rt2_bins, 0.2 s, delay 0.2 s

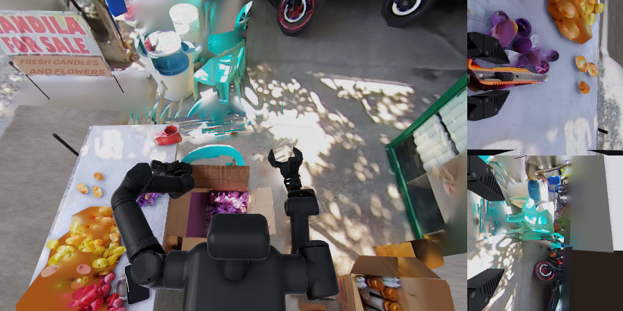R 591 -232 174, 96 14 -24, 15 -99 -1, 108. L 453 433 46, -2 69 -72, 100 3 0, 48. Camera -39 3 1198, 49 1 -87, 2 -100 0

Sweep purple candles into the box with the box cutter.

0 128 128 128 128 128 128 0 126 141 133 128 128 91 247
